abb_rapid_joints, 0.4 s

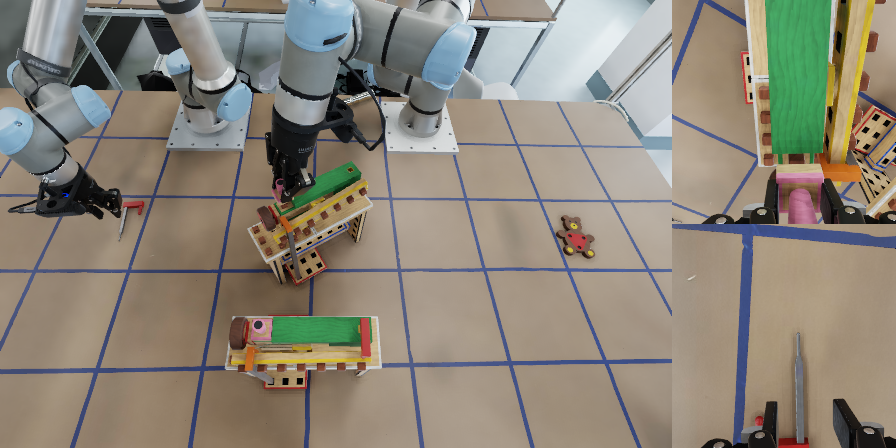R joints 51 -83 126 -132 -90 -45, 420 -542 73, -2 -1 -100, 11 -99 0, 41. L joints -115 -103 -84 -70 82 -146, 517 -50 322, 13 -23 -96, 86 51 0, 31. Camera 869 24 809, -50 5 -87, 2 100 4
T_ROB_R: MoveAbsJ [51.4,-83.3,125.7,-132.1,-90.4,-44.8], vmax, fine, tool0;
T_ROB_R: g_MoveTo 40.7;
T_ROB_L: MoveAbsJ [-114.6,-102.6,-83.6,-70.4,81.7,-146.0], vmax, fine, tool0;
T_ROB_L: g_MoveTo 30.7;

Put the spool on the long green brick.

T_ROB_R: g_MoveTo 40.5;
T_ROB_L: MoveAbsJ [-114.7,-102.8,-84.0,-69.8,81.8,-146.2], vmax, fine, tool0;
T_ROB_L: g_MoveTo 0.2;
